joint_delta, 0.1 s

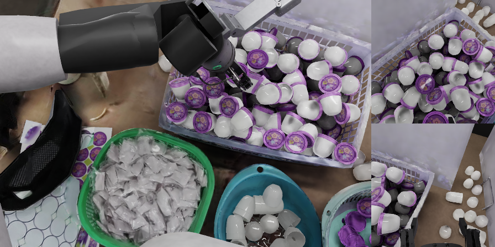R joints -5 15 24 -115 -13 51 49, 475 -330 221, 80 19 -57, 26 -97 4, 70. L joints -90 36 97 -102 -120 51 35, 463 31 246, 31 -29 -91, -69 -72 -1, 45. Camera 114 54 900, 32 7 -94, 23 -97 0

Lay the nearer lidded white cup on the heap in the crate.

L508491517510514481489494
